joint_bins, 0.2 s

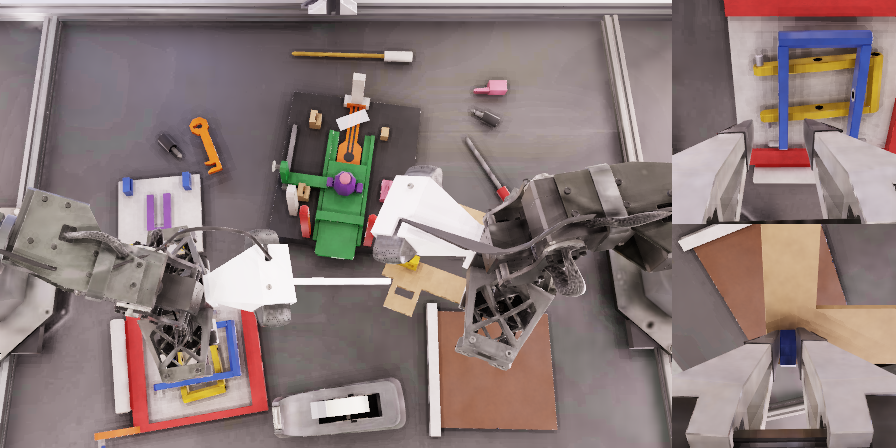R joints 8 -5 10 5 87 30, -61 -151 224, -10 -5 -99, 92 -39 -8, 8. L joints -11 -5 30 2 66 -21, -55 161 120, 2 1 -100, -99 -16 -2, 27. Camera -161 14 798, 30 -2 -96, -1 -100 1

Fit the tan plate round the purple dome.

115 132 122 128 134 88 0 126 131 130 127 126 128 111
